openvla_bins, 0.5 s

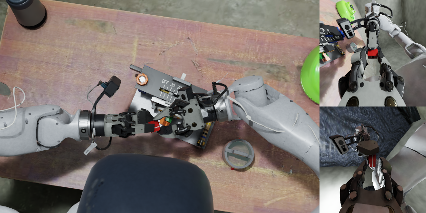R -3 47 1014, -96 27 6, 28 92 29, 32. L -25 46 1013, 100 -2 2, 3 28 -96, 29. Camera 1303, 0 -15 -99

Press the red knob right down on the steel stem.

126 129 128 128 126 128 0 128 128 128 128 128 129 0
